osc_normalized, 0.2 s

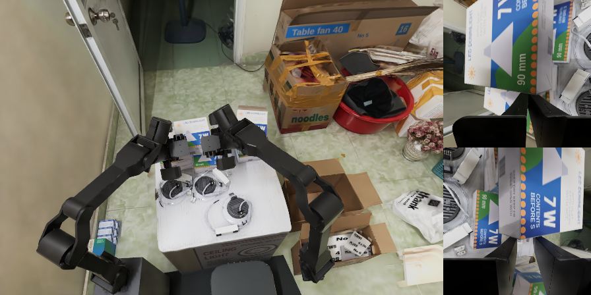R 401 -19 177, 50 40 -77, 81 11 58, 18. L 380 118 179, 60 -23 -77, -80 -14 -58, 0. Camera -120 -27 929, 55 -2 -83, -5 -100 -1

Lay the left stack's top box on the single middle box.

[-0.041, -0.207, -0.033, -0.001, 0.004, -0.005, 0.54, -0.041, -0.205, -0.031, 0.005, -0.010, -0.015, 1.00]
